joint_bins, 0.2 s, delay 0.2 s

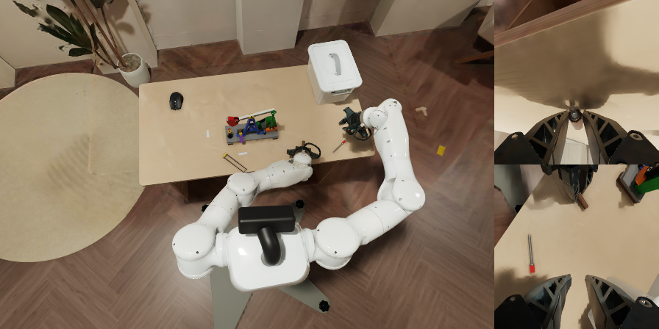R joints -21 -26 22 -64 -9 -41 66, 516 -407 181, 29 26 -92, 71 58 39, 24. L joints 34 -114 11 -36 75 -5 -45, 495 -257 16, 67 -23 -71, 25 97 -8, 14. Camera -32 48 1280, 33 -1 -94, -5 -100 0

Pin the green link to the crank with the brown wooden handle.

128 128 128 128 128 128 128 72 128 128 128 128 128 128 128 0
